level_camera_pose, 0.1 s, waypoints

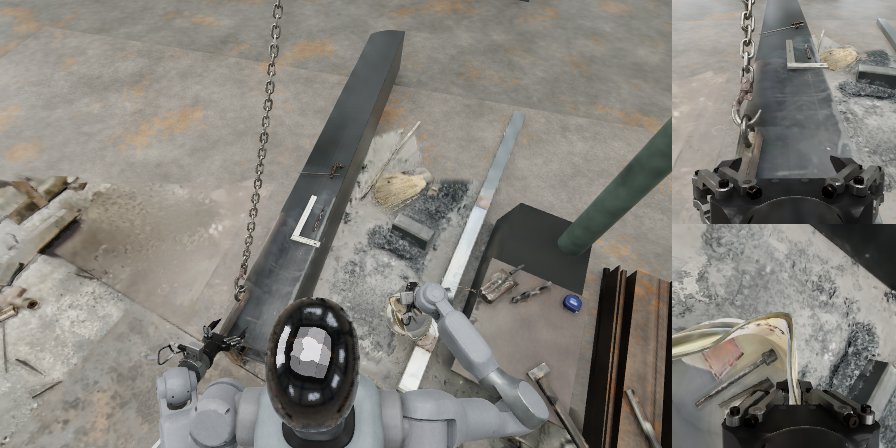R 270 1317 582, -8 89 45, -10 -45 89, 9. L -343 1225 432, 26 57 78, 95 -1 -31, 97. Camera 1382, 0 82 57, 100 0 0
R568829396492589545490455589009 L414806358526557578595499469097

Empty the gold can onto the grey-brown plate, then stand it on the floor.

R587809402499583556501444583000
